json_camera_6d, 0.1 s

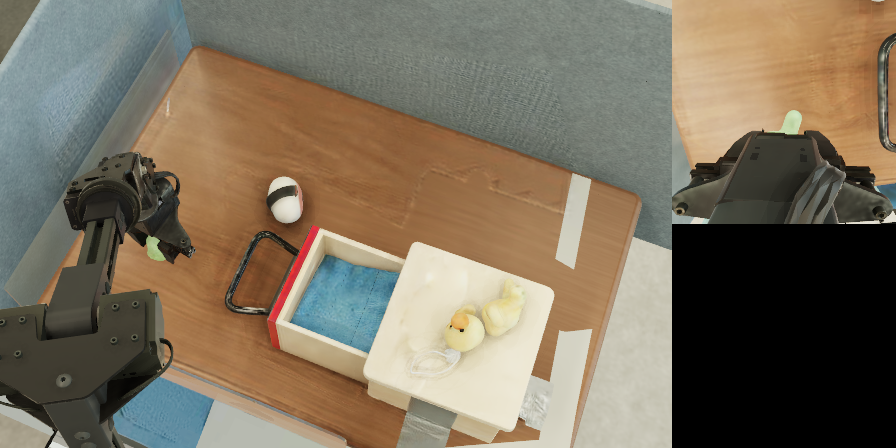R -186 20 886, 0 41 91, 85 47 -22, 29. Camera 871, 0 -44 -90
{"arm": {"position": [-0.186, 0.020, 0.886], "rotation": [0.519, -0.780, 0.351, 0.855, 0.471, -0.218], "gripper": 0.029}}

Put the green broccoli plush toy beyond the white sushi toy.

{"arm": {"position": [-0.161, 0.001, 0.894], "rotation": [0.525, -0.775, 0.351, 0.851, 0.476, -0.222], "gripper": 0.000}}
